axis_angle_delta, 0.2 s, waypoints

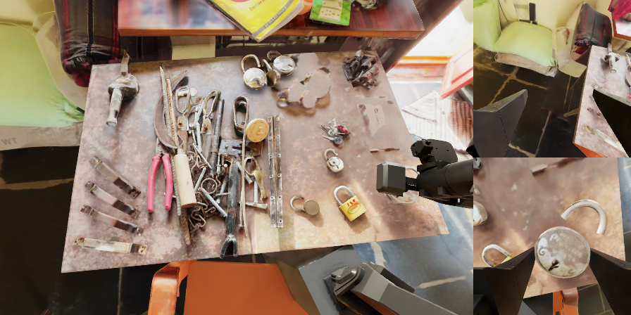R 130 -526 53, 8 -5 -100, -57 -82 0, 60. L 360 314 277, 77 1 -64, 1 -100 0, 86. Camera 188 -131 564, 30 -15 -94, -41 -91 1

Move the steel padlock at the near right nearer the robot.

right position: -0.7 -0.2 -2.3; rotation: -0.13 -0.04 -0.99 0.8; gripper: 1.9
left position: 0.0 0.0 0.0; rotation: 0.78 -0.63 0.07 0.1
